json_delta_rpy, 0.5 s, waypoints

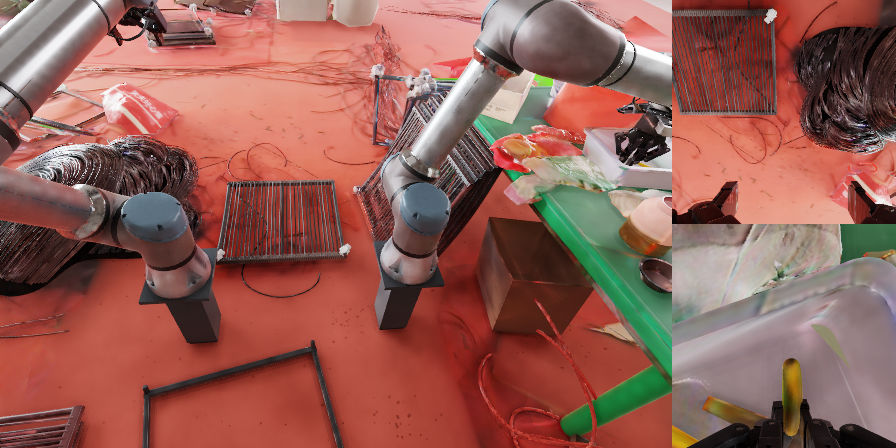R 153 -935 508, 0 0 -100, 49 87 0, 15. L 376 355 734, 50 -1 -87, 1 100 0, 87. Camera -571 2 1057, 69 -11 -71, -11 -99 6

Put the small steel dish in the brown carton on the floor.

{"right": {"position": {"x": -37.3, "y": 27.5, "z": 70.2}, "rotation": {"roll": -3.1, "pitch": -4.0, "yaw": 4.9}, "grip": 0.29}}
